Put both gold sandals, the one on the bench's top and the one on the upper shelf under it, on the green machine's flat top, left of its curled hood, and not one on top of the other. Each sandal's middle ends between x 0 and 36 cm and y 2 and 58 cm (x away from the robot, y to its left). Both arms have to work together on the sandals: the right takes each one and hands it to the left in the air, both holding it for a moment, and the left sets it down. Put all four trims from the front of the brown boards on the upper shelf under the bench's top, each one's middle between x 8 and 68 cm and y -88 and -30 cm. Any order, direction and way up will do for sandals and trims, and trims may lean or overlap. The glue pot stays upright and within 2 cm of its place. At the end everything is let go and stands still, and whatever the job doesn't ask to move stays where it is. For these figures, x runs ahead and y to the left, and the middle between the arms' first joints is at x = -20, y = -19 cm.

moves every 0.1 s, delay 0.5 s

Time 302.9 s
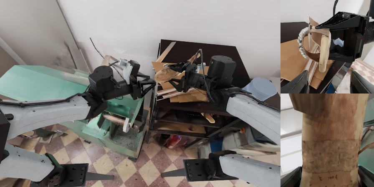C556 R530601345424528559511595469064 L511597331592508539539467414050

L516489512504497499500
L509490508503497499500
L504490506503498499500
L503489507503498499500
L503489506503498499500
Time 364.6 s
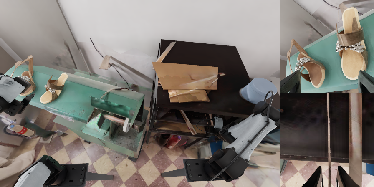C556 R630729329500581558600502496019 L388601321498551586573559467068

R499469475501501501500
R507454474505502500500
R509438471509504500500
R504430465511505501500
R497422467511506502505
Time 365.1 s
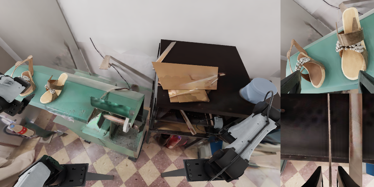C556 R626729325499582557600505496019 L388601321498551586573559467068

R495417472510506502505
R497413487509507499500
R500413496508508497500
R499419505506509497500
R498423509505511498500
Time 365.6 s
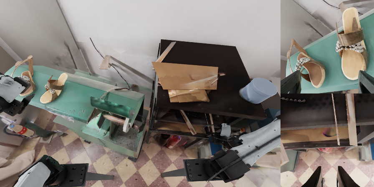C556 R623709308499580560598514484021 L388601321498551586573559467068

R498427516505514498505
R498429520504516497505
R496433530503520498505
R495435538502523498500
R496445551501528497500
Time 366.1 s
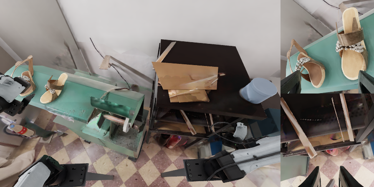C556 R618675304503576565596517476023 L388601321498551586573559467068

R503448563502532494500
R506460570502537492500
R507469571502540491500
R508476572504541487500
R508475574508540484500
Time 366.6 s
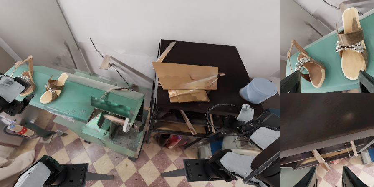C556 R609647323515573566593513465030 L388601321498551586573559467068

R511481563509536484500
R514486553510532485500
R521495534509524488500
R523501522507517491500
R519497510505511493500
